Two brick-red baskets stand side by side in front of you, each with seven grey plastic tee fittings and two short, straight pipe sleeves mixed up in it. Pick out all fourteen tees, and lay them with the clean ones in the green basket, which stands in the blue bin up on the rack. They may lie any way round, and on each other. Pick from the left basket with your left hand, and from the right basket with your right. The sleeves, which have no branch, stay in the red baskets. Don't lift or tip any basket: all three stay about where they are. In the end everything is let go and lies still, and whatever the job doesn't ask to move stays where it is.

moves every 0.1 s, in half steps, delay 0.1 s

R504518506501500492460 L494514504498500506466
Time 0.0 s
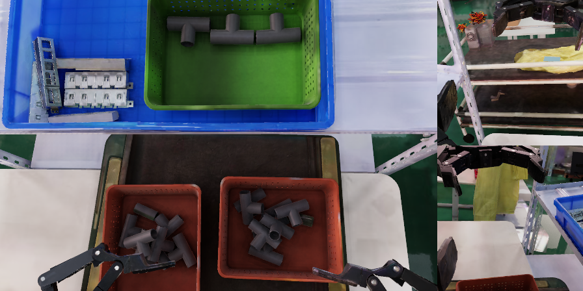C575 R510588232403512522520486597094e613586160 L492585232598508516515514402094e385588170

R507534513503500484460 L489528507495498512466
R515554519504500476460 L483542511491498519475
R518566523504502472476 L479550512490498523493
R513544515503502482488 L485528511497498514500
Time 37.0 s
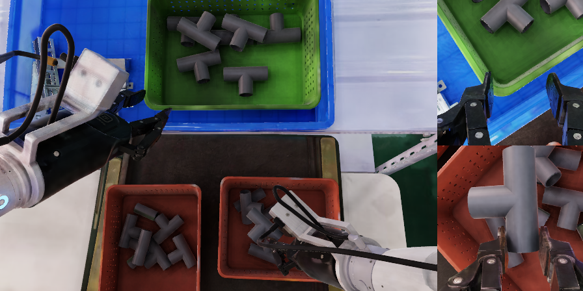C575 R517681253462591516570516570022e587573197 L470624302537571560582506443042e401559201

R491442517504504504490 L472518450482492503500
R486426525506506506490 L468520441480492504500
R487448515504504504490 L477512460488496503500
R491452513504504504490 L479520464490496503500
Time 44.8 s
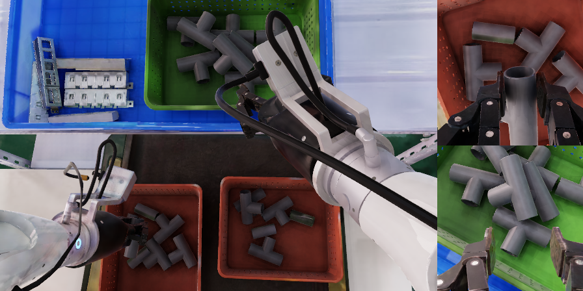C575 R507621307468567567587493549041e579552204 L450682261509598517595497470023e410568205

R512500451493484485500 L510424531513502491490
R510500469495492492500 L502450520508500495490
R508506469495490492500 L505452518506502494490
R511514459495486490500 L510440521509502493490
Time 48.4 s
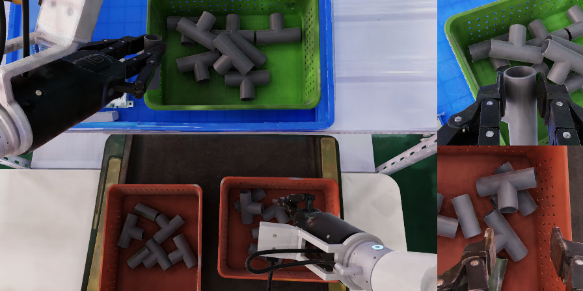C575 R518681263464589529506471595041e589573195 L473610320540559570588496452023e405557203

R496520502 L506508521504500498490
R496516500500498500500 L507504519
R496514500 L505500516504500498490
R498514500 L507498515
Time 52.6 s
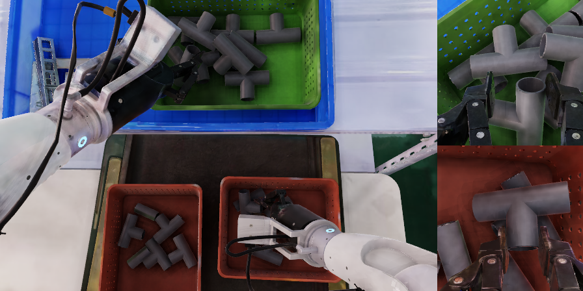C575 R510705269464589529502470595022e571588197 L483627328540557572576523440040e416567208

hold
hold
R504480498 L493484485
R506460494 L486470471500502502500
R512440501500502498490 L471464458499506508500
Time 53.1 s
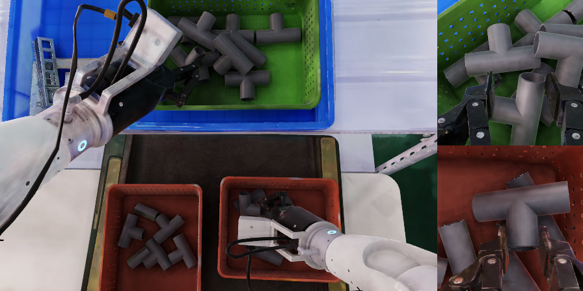C575 R510703267464589528503471596022e573587197 L483626326540557571576522439040e414566207

R512432501500506500490 L464466447497506512500
R508444503 L469474458497504510500
R510444503500504500490 L471484456495508514500
R508436503498508500490 L468494441493512517500
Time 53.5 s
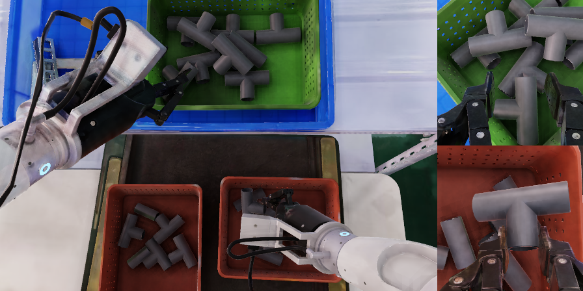C575 R512691267464589529507472596022e580579198 L478621316539562568571526435040e407560204

R503424508500508500490 L465492435493514517500
R504456504 L477494464495508510500
R506456504500506500490 L474504466495508512500
R506440502498510502490 L474512450493514516500
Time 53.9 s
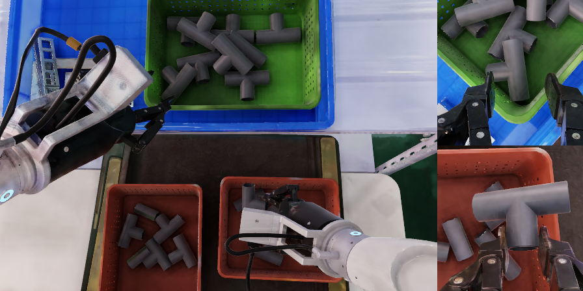C575 R512679267465589529512473596022e583572199 L473621306538569562563530428040e403555202

R501422510500510502490 L466514439493514517500
R502452506500506502490 L477506464495508510500
R500454504500506502490e508482499 L478514466495510512500
R502440502498512502490 L475524456493512516500
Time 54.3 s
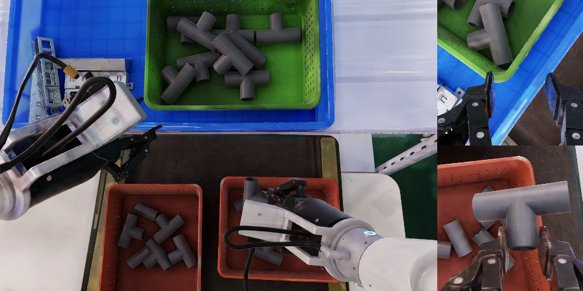C575 R512668268465589531518474595022e585566200 L469623296536575556554532422040e401553201

R497420512502512504490 L470530446491514517500
R501450510502506502490 L480516466495510510500
R504454506500508502490 L482520471495510510500
R502440506498512504490 L477532462493514514500
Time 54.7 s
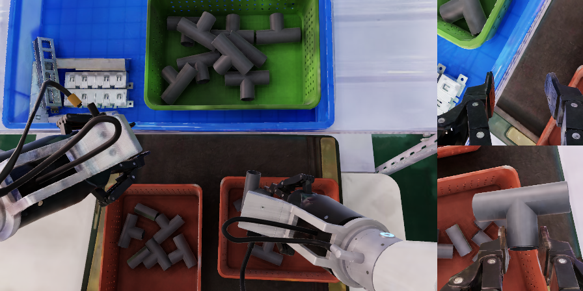C575 R512656268466588532527476593022e586559200 L464629287532581549542534416040e399551199

R497420514502512504490 L474542452491516515500
R497452508502508502490 L482526473495510510500e498510498
R499454510502508502490 L484532475495510510500
R501442514500514504490 L482546467493516512500
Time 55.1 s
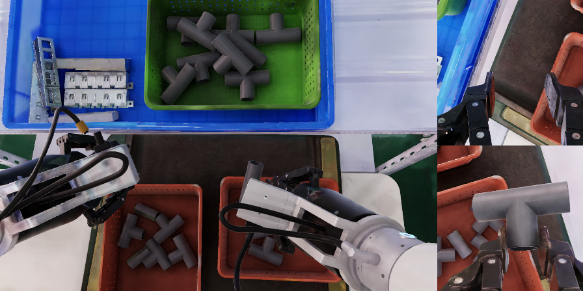C575 R512645270466588535534477591022e586553200 L459635280529586542531534411040e399552199

R496422522504516506490 L477558458491518515500
R497452512502508502490 L486538473493508510500
R498460520504510502490 L488540477493510510500
R499450534506518506490 L484554471493516514500
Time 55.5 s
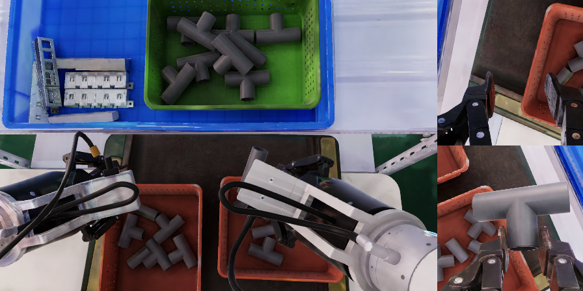C575 R512634273467586538544478587022e586547201 L456644274525590536519532407040e399554200

R499436544510518507490 L477568462491516515500
R500458528506510504490 L486546475493510510500
R499472536506510504490 L488544477493510510500
R502472552510518507490 L484556473493516512500
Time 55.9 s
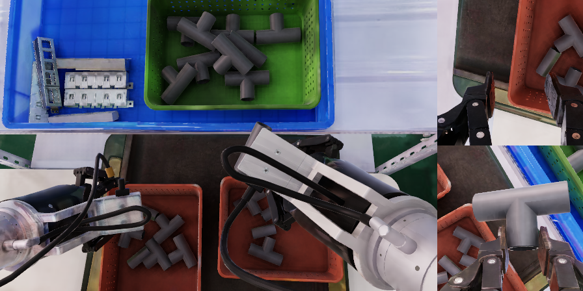C575 R511625279468583545554477581022e585544201 L452654268520593529507529404040e401557201

R499464564514520507490 L481568464491518513500
R499476542510510503490 L488546477493510510500
R499486546510510505490 L492544479493510508500
R503488562511516509490 L486556475493516510500
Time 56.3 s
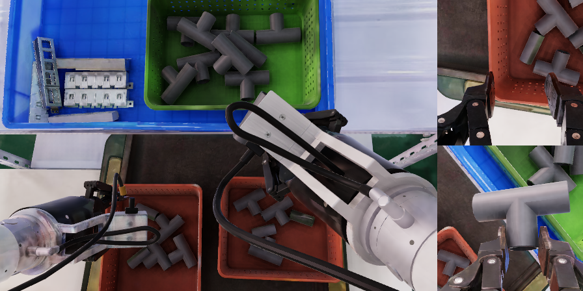C575 R511620289469579554563475573022e583544202 L449664263515596523495524403040e403560202

R503490568513518509490 L481570464491518513500
R501494544508512505490 L490548475493510508500
R499500546510510505490 L494546479493510508500
R500502558511512509490 L488552479493514508500
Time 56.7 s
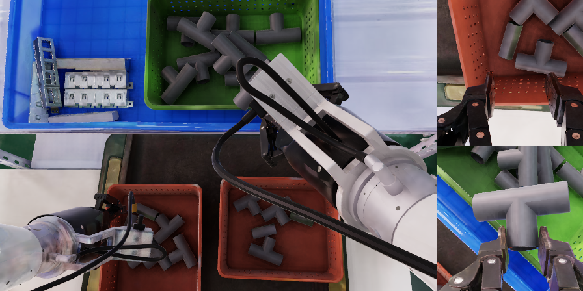C575 R511619299471574561571474565022e581546203 L446674258511598518485519403040e405563203

R502506554510512507490 L488556475491512507500
R501502544508510505490 L490546479493508508500
R498500524506504502490 L497526490498506504500
R500502520506504502490 L500522494
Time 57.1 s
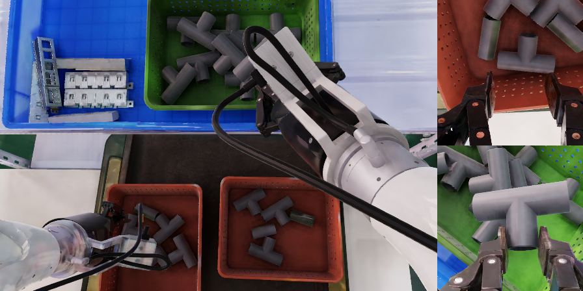C575 R511619310473568568578474557022e578551204 L443684254506599512476514404040e409568204

R502504524506504502490 L498524496498502502500
R498504524504504502490 L496526494
R498502520504504502490 L500520496498504502500
R497500518504504502490 L498518496
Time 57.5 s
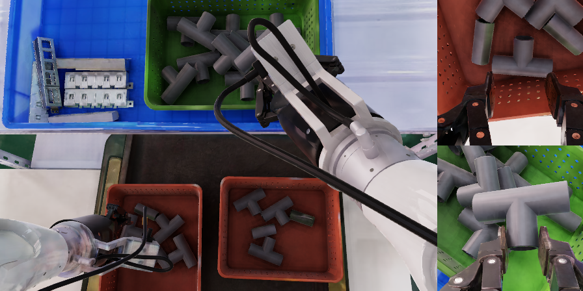C575 R512620314474565571581474553022e577553205 L442688253505599511474512404040e410570204

R499502516504502502490 L498518496
R499502516504502502490 L498518496
R501502516504504502490 L498518496498502500500
R501498512 L500514498
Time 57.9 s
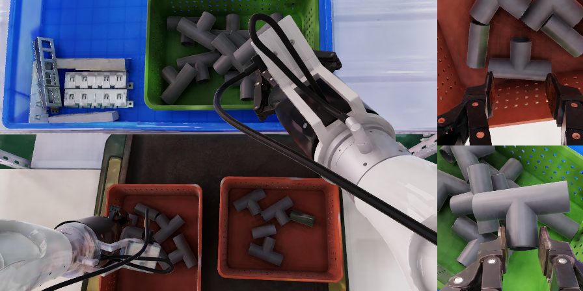C575 R512621317474563573582474551022e576555205 L442691253505599511473512405040e411571204

R498498506 L502506498
R498496504 L504502498
R498496502
R498496502
R500496502
R500496502
R498496502
R498496502
R500496502
R500496502
R498498502
R498498502
R498496502
R503502516504498496490 L500526502
R508506531507496492490 L498550504
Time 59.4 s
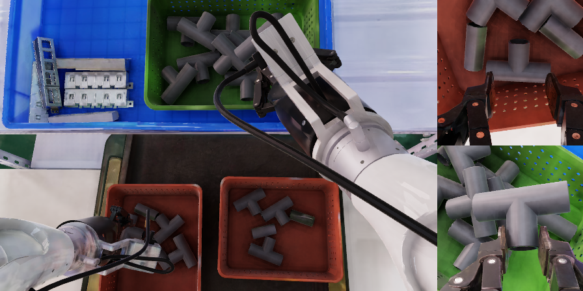C575 R512621318475562574582474550022e575556205 L442693253505599510472511405040e412573205

R513512539507494488490 L498568500
R513514543509494487490 L500572502
R507518539509496489490 L502566502
R505520535507496490490 L502556500
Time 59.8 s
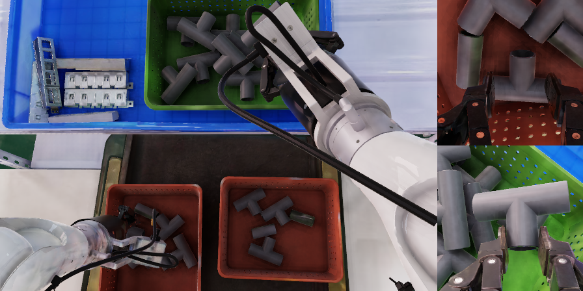C575 R515624326477560576578464552022e572558206 L442705254505599510472511405040e416579204

R502520528504496494490 L504542500
R498522520 L504532500
R493522512 L504516500500500500460
R493516508 L504504500500500500460
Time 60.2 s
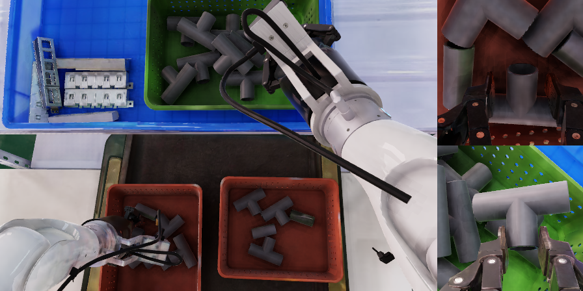C575 R516628331478559578575460552022e568561207 L442713254505599510472511405034e421584204

R496508504500500498521 L502500502500500500473
R498502502500500498521 L502500502500500500479
R498500502502500498517 L500500502500500500479
R502498502502500500505 L500500502500500500479
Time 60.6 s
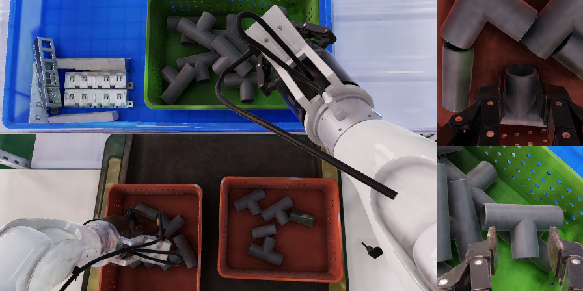C575 R515630332478559578575460552038e567562207 L442713254505599510472511405022e421585204

L500500500
L500500500
hold
hold
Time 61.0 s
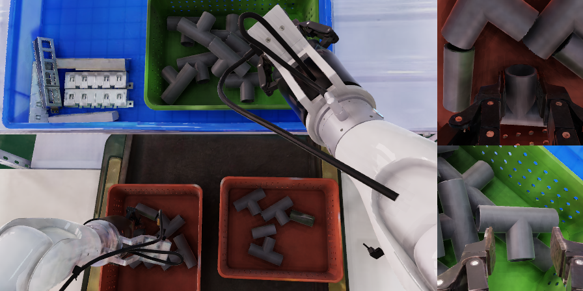C575 R515630332478559578575459552041e567562207 L442713254505599510471511405022e421585205

hold
R501488488 L500478500
R504474476 L502458500500498500490
R511464465496500498500 L499436508504496498490
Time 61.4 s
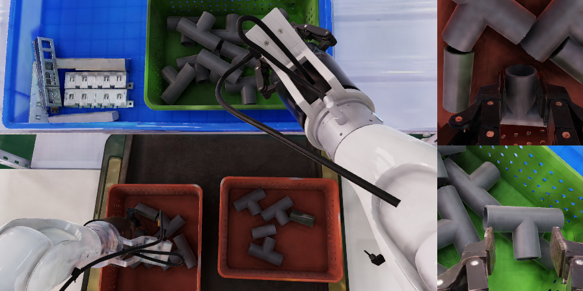C575 R514629330477559577576461552041e569561207 L443711254505599510472511405022e420583204

R513462459494502498500 L499426512504494496490
R508470469494502500500 L493442512504496498490
R505480462492502499500 L501442516504492496490
R504484448488502501500 L509434517505488492490
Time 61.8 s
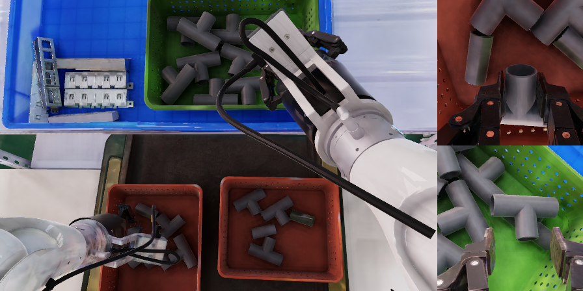C575 R516623322478563575575462554041e574556206 L444699255507599512476513404022e413577204

R500482442486502501500 L510424525507486490490
R505486466492502501500 L503450516506492496490
R505492464490502501540 L503452516506492496490
R508500446486504501540 L509440517505490492490
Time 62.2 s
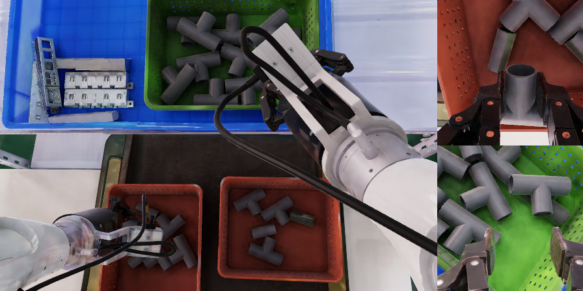C575 R516621312478569570576467556047e576550205 L446688258510598516485518403022e409571203

R505496438484504501535 L510426527507486488490
R505498462490502499517 L505450518507490492490
R507502464490502501507 L505452516504490494490
R508512448486504501500 L509440519505488492490
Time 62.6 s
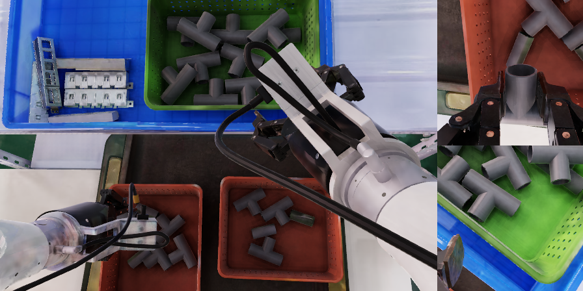C575 R516622302479575563577473558087e578546204 L448677261515597520494521402022e405566202

R509514440484504501500 L514424529509486489490
R505506464490502499500 L507452519505492492490
R508512469490502499500 L505452516504492494490
R507524456486504501500 L511440519505486490490
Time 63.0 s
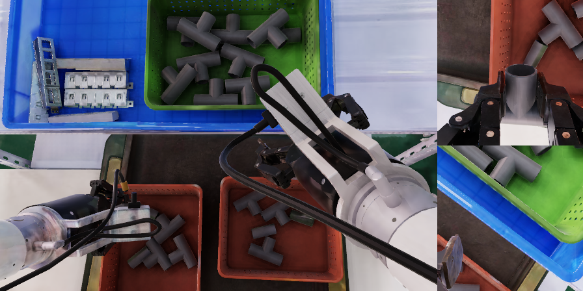C575 R518625292480580556578479558087e579545203 L450666265519595525503525403022e402562201

R508534446484504501500 L516424525507486486490e486482493
R504518468490502501500 L505452516505490492490
R506528474490502501500 L505454516504490494490
R510542471490504501500 L511442519505486490490
